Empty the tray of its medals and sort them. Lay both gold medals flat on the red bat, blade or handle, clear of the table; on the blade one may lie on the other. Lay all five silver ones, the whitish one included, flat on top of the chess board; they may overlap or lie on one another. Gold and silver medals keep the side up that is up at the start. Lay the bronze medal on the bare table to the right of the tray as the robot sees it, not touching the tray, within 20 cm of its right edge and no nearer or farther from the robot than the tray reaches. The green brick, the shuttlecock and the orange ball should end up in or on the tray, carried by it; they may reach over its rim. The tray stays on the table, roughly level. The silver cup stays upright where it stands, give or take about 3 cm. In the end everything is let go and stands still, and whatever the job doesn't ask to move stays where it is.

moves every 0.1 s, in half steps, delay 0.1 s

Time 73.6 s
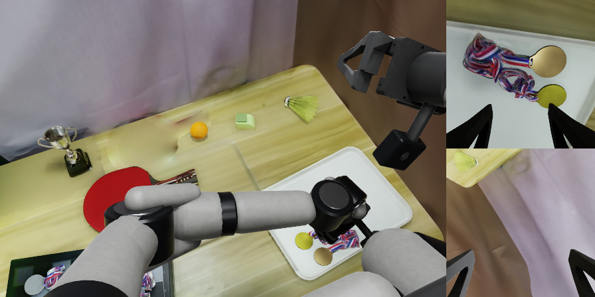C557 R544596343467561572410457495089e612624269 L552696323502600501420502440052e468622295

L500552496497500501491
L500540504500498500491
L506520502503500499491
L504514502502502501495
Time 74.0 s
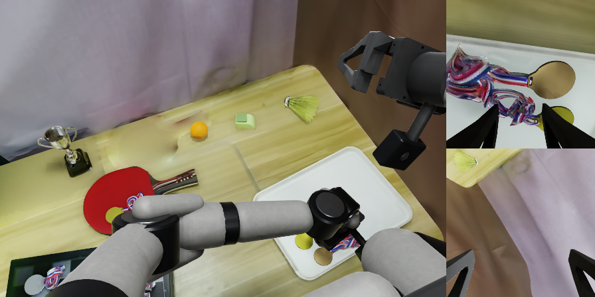C557 R544596343467561572410457495089e612624269 L551705322502600500420501439039e470625294

L501508503500500500491
L502504505500500500491
L501502503500500500491
L500500504502500501491
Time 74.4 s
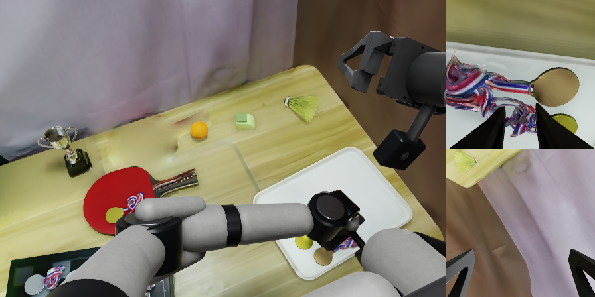C557 R544596343467561572410457495089e612624269 L551707322501600499420501440026e470626294

L500496504502500501491
L500494504502500501491
L501476503500500500491
L498460504500498500492
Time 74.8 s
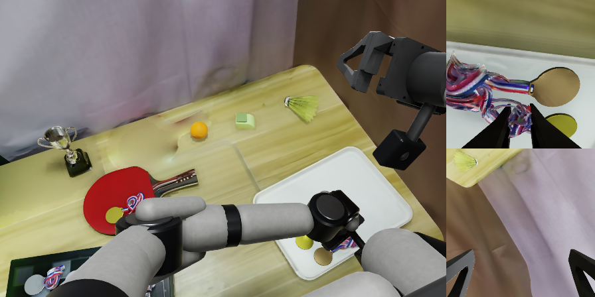C557 R544596343467561572410457495089e612624269 L552706322501600500420501441017e470625294

L497448503500498500495
L493444506499498502495
L490470504498498504505
L491490505e500484506
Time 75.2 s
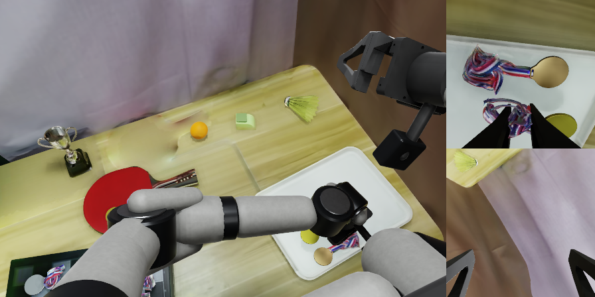C557 R544596343467561572410457495089e612624269 L553696322502600501419503442017e469621296

L492498503e500488504
L495496507
L498498504
L498498504
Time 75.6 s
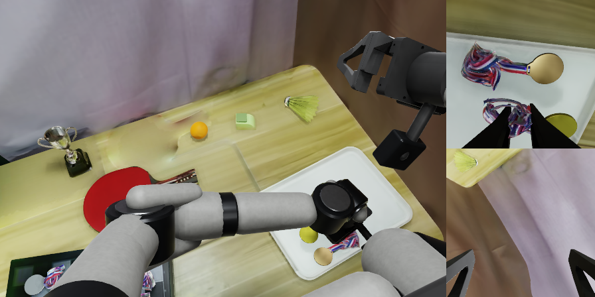C557 R544596343467561572410457495089e612624269 L552696322501600500419501441017e468620296

hold
hold
L465484511
L431468521
L390468535
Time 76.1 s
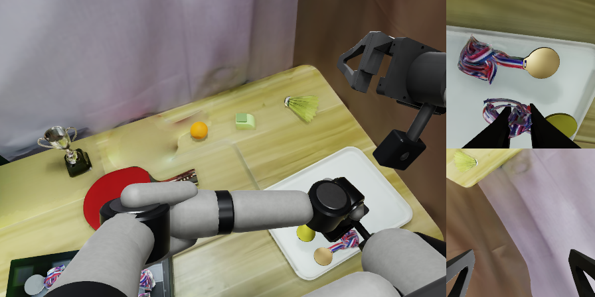C557 R544596343467561572410457495089e612624269 L546692324502600500420502440017e462617295

L368478536
L359486537
L362486540
L365488539e422448459
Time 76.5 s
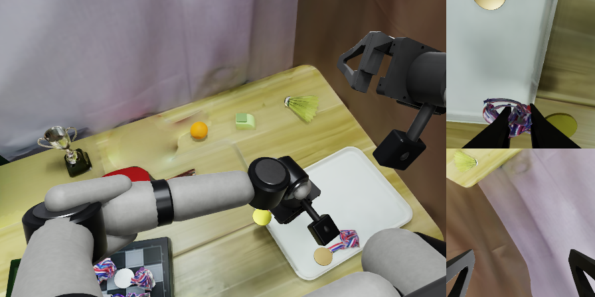C557 R544596343467561572410457495089e612624269 L520689331501600500420500440017e445609290

L365488539e431450458
L365490539
L365492539
L363498538
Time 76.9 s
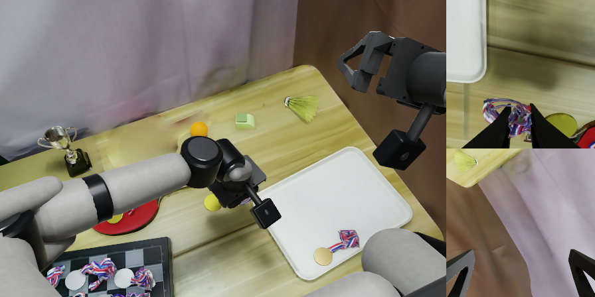C557 R544596343467561572410457495089e612624269 L495686338501600500419501441017e433601282

L360502540
L364506537
L368508536
L371516535
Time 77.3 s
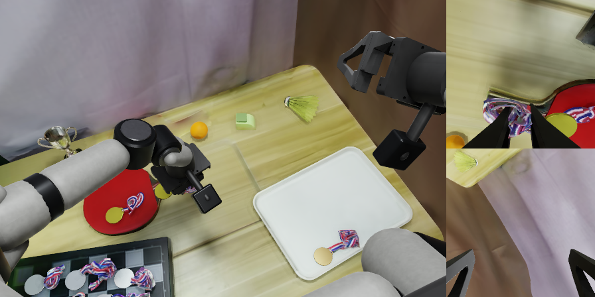C557 R544596343467561572410457495089e612624269 L468687346501600499419501441017e427598277

L371524535
L388538525
L404546523
L443550518
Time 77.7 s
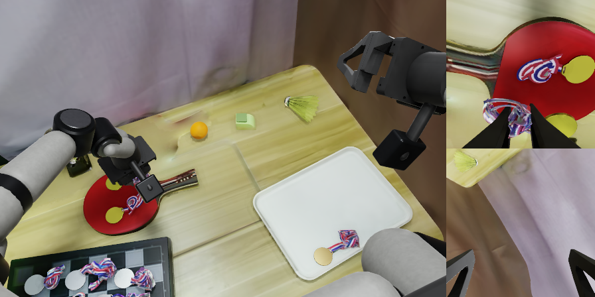C557 R544596343467561572410457495089e612624269 L442693352500600500421500439017e427601278

L465554511
L486550503
L499540502
L506524500501502498517
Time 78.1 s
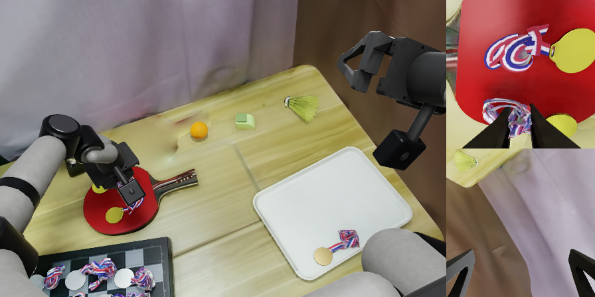C557 R544596343467561572410457495089e612624269 L436702354500600500420500440017e430606282

L506510502501502498517
L502504501500500500511
hold
hold
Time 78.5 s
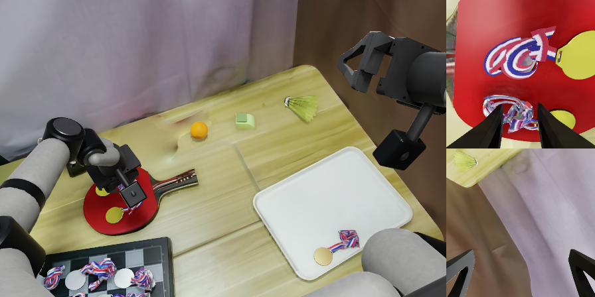C557 R544596343467561572410457495089e612624269 L436703354500600500420500440032e431607282

L502502496
L502502496
L499502497
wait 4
L512474496
L525446493
L557430487502494501500
L575432481501488503500
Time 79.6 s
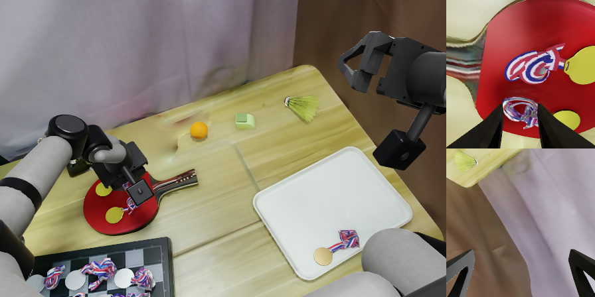C557 R544596343467561572410457495089e612624269 L444695354502600501422502438032e428603279

L600450468499488502506
L608464469499486502506
L616474466499488502508
L615478468499488502505
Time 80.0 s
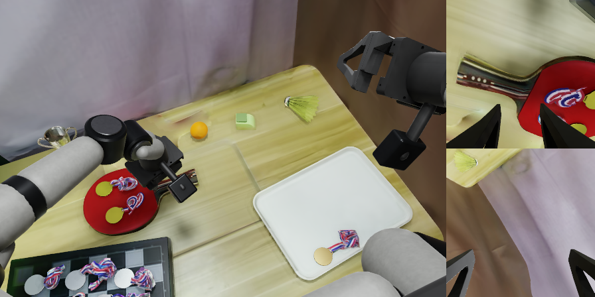C557 R544596343467561572410457495089e612624269 L467687348501600502428502431039e427598277

L620484467499490502507
L629488467498492499505
L631492466498492499507
L631494466500492500505
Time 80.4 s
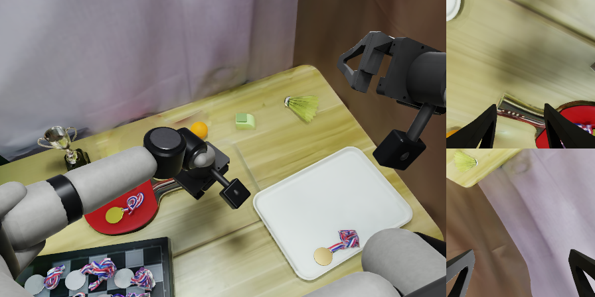C557 R544596343467561572410457495089e612624269 L491684342501600502435502424047e432600281

L633500460498492499507
L635502461498494499505
L634504464498492499504
L635504463500492500500
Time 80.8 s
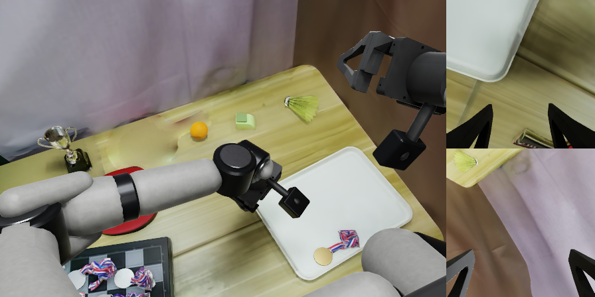C557 R544596343467561572410457495089e612624269 L517685335502600501441502419054e444606290

L632510464500492500500
L631512466500492500500
L629514465499490497500
L627514464499490497500
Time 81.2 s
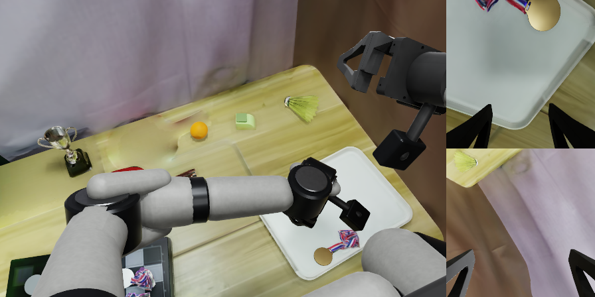C557 R544596343467561572410457495089e612624269 L542688328502600501448502415054e464613297

L610516470500492500500
L599516474500494500500
L575520481
L556526484501496498500
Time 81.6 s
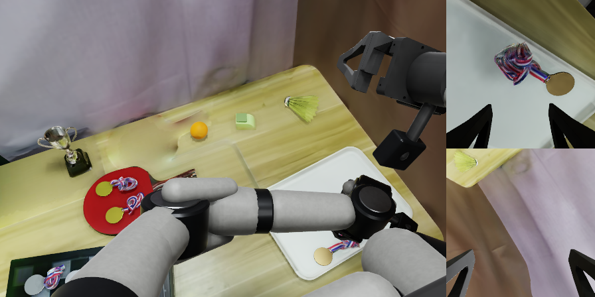C557 R544596343467561572410457495089e612624269 L561693323501600500452500412054e481619297

L529516493
L511504500
L500498504
L500498504
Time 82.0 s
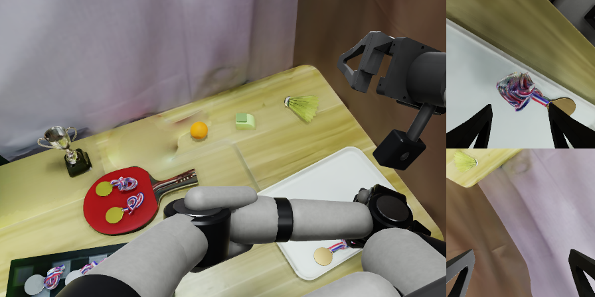C557 R544596343467561572410457495089e612624269 L564695321501600499453500412054e487621296

hold
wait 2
L496524509500496500495
L493550517500492500495
L492554508498494499500
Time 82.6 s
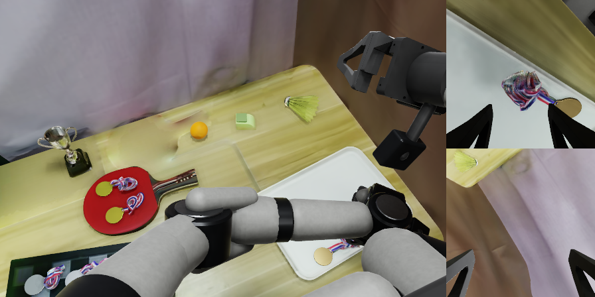C557 R544596343467561572410457495089e612624269 L564699324501600501457502410050e487623295

L498544495
L502528496
L500520496
L502510496500502500495e500520489
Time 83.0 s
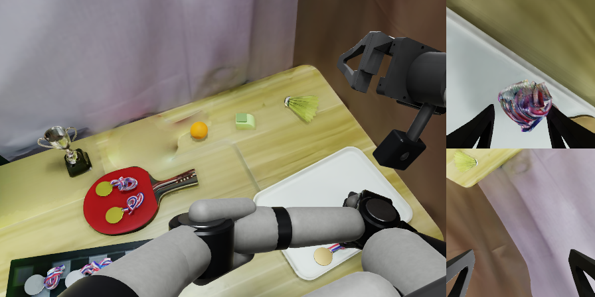C557 R544596343467561572410457495089e612624269 L563705324502600500458501409049e488627293

L500510496500502500495e498520488
L496510488495500502491
L494510489495500502491
L498504490496500500491
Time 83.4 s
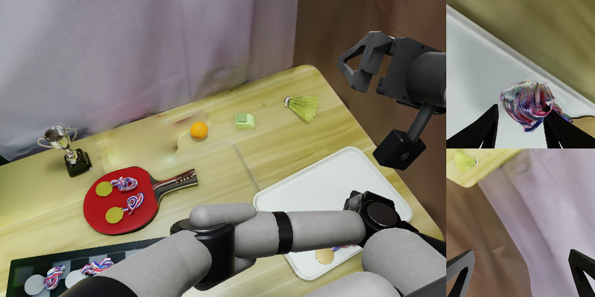C557 R544596343467561572410457495089e612624269 L564705325502600503457504410037e488628293

L497502492496500500491
L494486493495500502491
L492470492497500503491e488496504
L498454495497500501495e486490507
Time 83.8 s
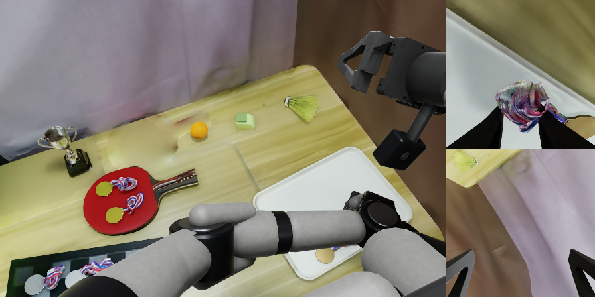C557 R544596343467561572410457495089e612624269 L564703324501600502456502410032e488627293

L497450497498500499495
L492472499497498501495
L493494497497498503505
L494504493
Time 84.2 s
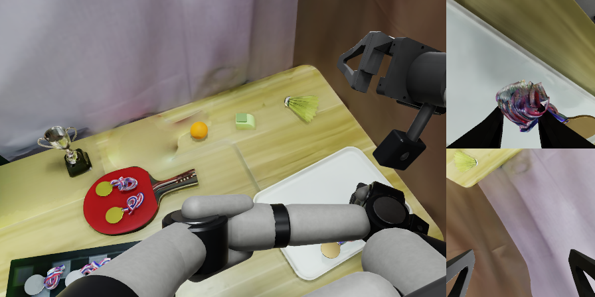C557 R544596343467561572410457495089e612624269 L564695325502600503456503410032e486625295

L495504496
L495504496
L496504494
L497502497
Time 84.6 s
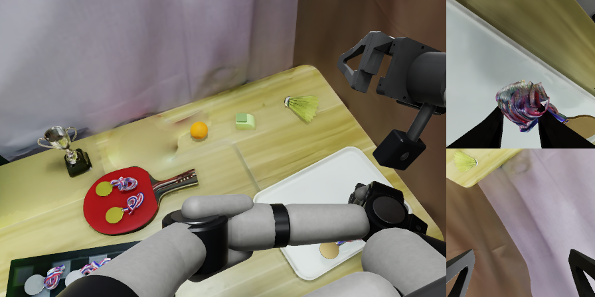C557 R544596343467561572410457495089e612624269 L564696324501600502457502410032e485625295

hold
hold
L473480519500512500500
L445460540500522500500
L410460571502528501500
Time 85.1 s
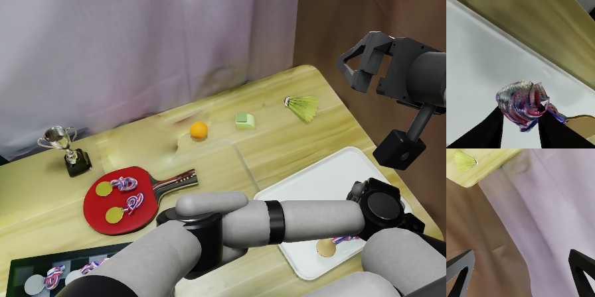C557 R544596343467561572410457495089e612624269 L559691328502600501450502413032e480622296

L390476578501534503500
L376492585500530504500e409448506
L376500585500528504500e424448501
L387506590504530500500
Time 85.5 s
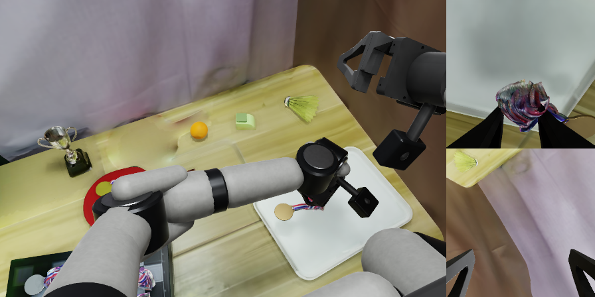C557 R544596343467561572410457495089e612624269 L538688343501600499430500428032e464615298

L389516590503530499500
L398540573502526501500
L416552563502524501500
L450556542503518499500
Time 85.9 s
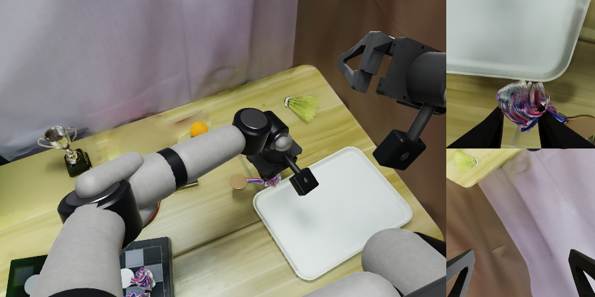C557 R544596343467561572410457495089e612624269 L516695358499600499417499444032e459612297

L478556528502512496500
L504546510500508496500
L517532507502504494500
L513516505503502497515
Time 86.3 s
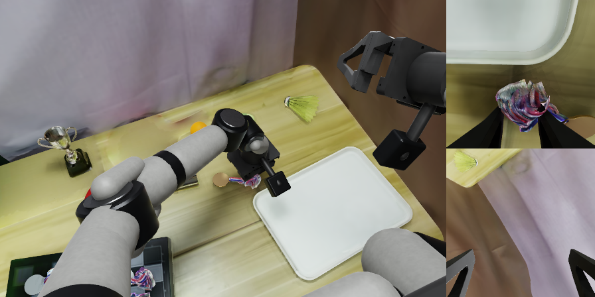C557 R544596343467561572410457495089e612624269 L512706361499600499415499448032e463614298

L510506502502502496515
L506504500502500496510
L502504501
L506502502
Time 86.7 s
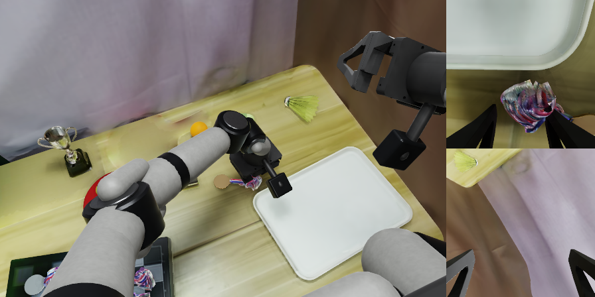C557 R544596343467561572410457495089e612624269 L513706362500600500414500448045e464615298

L506502500
L504502502
hold
L504500500
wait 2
L502472490
L504442480
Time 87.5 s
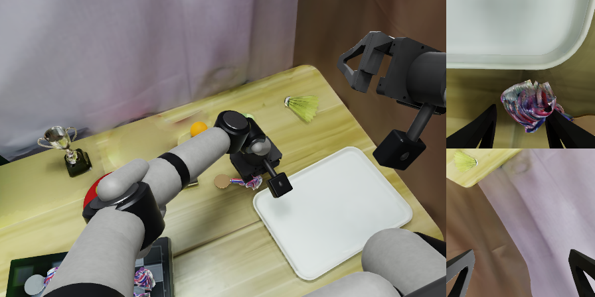C557 R544596343467561572410457495089e612624269 L515705361503600500415502448046e461614297

L505430446499502502500
L505438414500504504500
L507470384498504506500
L505490379
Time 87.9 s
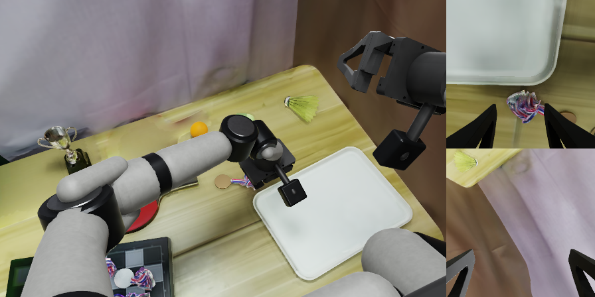C557 R544596343467561572410457495089e612624269 L520693346503600502414504450046e451610294

L506510386498502504500
L508522397
L506536427
L505546452
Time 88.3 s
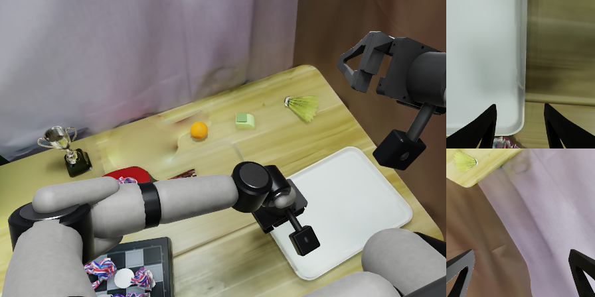C557 R544596343467561572410457495089e612624269 L522697325501600500413501451046e445610290

L504540476
L500534489
L494522500
L493514495
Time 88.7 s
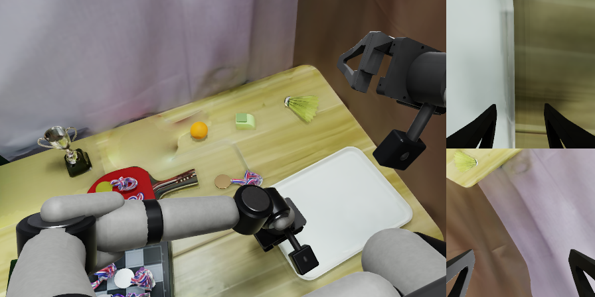C557 R544596343467561572410457495089e612624269 L521704322502600500414502450046e445614289

L490508492
L486504492
L482502491
L482502492
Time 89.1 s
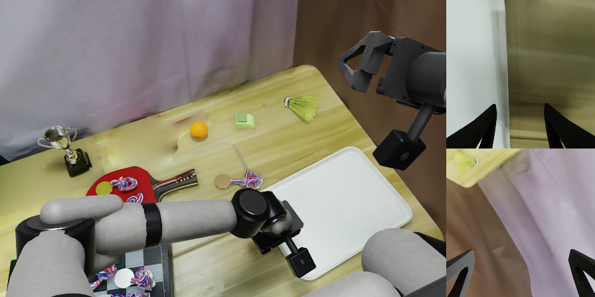C557 R544596343467561572410457495089e612624269 L520706321502600500414502449046e445614288

L488498493
L487500495
L489500495
L491500496
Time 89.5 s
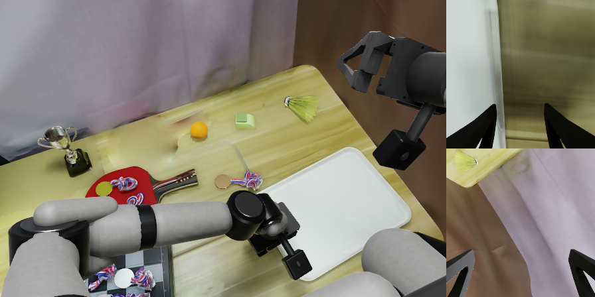C557 R544596343467561572410457495089e612624269 L519705320502600500414502449046e443613288

L493500497
L493502497
L493502495
L493502495
L495502496
L494502498
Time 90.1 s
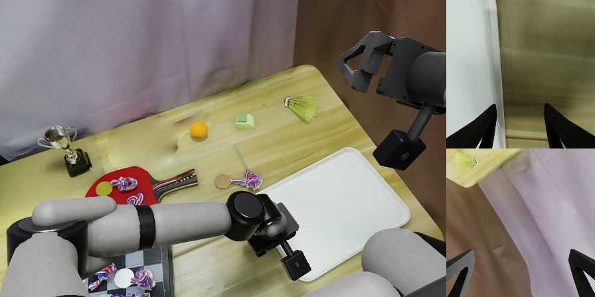C557 R544596343467561572410457495089e612624269 L518705320502600501413502450046e443613288

L496502498
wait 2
L503496499500502500512
L506494502499502502512
L508478506500500500507
L511462509
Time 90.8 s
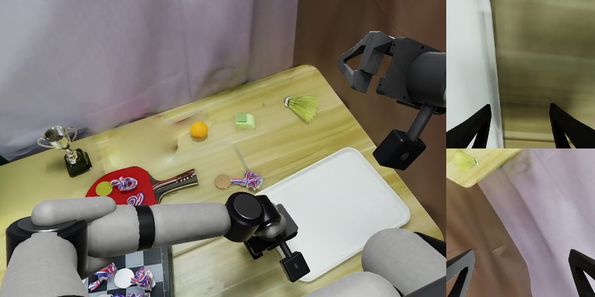C557 R544596343467561572410457495089e612624269 L517705320500600500413500451057e442612287

L499446502501498498500
L480434501501492498500
L443432492502482501500
L418434483502476501500
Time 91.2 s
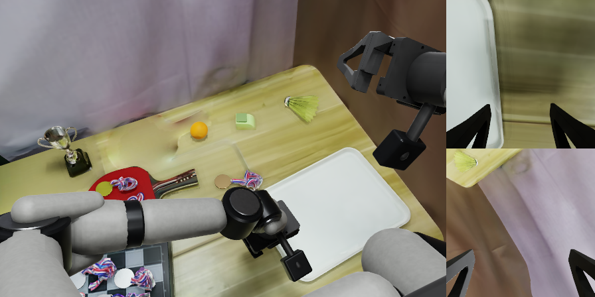C557 R544596343467561572410457495089e612624269 L514694317502600500415502448057e436605283

L398442475499474502500
L390448474502474501500
L386454472502474501500
L387458470503474499500
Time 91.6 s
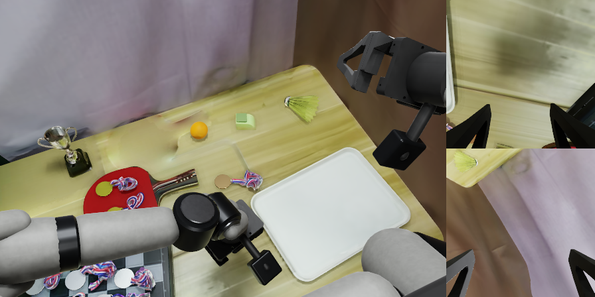C557 R544596343467561572410457495089e612624269 L493683310501600501425501434057e424592268

L386464466502476501500
L386466466500476500500
L387466469503476499500
L386468468503474499500
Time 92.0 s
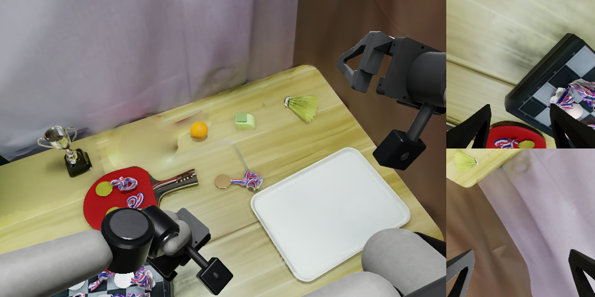C557 R544596343467561572410457495089e612624269 L469677302500600501437501422057e417579247

L392472464502474501500
L394472469502474501500
L407476473503478499500
L416480478503482499500
